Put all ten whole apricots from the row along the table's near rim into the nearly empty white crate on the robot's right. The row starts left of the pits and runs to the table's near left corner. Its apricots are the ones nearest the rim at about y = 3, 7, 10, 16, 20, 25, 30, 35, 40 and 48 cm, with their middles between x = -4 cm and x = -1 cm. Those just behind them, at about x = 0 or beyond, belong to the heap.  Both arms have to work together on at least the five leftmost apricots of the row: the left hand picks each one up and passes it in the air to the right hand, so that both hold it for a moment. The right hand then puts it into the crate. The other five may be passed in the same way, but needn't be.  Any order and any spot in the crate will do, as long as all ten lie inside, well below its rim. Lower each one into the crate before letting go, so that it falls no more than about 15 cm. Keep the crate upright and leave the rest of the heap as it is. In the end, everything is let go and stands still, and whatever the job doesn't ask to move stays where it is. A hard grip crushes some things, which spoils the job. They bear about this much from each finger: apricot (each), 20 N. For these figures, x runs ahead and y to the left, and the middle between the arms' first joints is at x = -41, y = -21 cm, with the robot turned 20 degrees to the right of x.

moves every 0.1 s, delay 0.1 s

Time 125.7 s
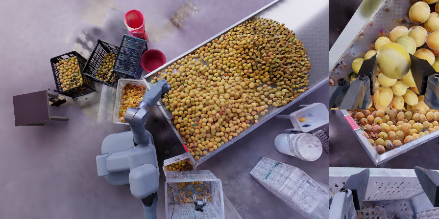C583 R574802128522560577596471495062e479774035 L500824322505600500527499596039e457694265

R486506558506493498500 L538497437494498492500
R486509557506494498500 L537498438490496493500
R485510557506493498500 L537497439487495493500
R485511557507493498500 L537497440487495493500
R485511557507493498500 L537497440487495493500
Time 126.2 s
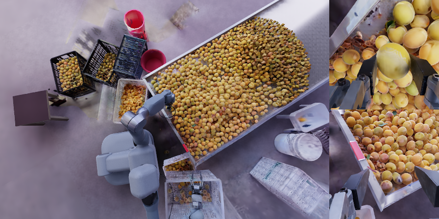C583 R569804159515548586594466502062e490770036 L520821292520597485518511598039e454691260

R485512556507493499500 L536497439486495493500
R486511556507493498500 L536496440486495493500
R486512556507493498500 L535497439486495494500
R486512556506493498500 L534498439486496494500
R487512555506493498500 L534498439486496494500e503509519
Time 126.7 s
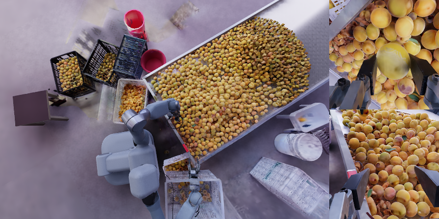C583 R563809189507535593592461508062e511767043 L540819263535587466509532594039e454692262

R488511555507493498500 L535497439486495494500e504511521
R491511550506494498500 L531497442487496494500
R492511545505495498500e538512532 L526498448489497495500
R496507530504497499500e525510523 L517499463492498497500
R498504519503498500500 L509500475495499498500
